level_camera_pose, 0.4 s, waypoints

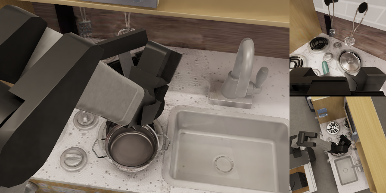R -37 601 448, -28 56 78, 93 -6 37, 49. Camera 645, 0 80 59, 100 0 0
R491650362472556578593494537049

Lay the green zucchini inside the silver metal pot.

R486649355447564556572499569054
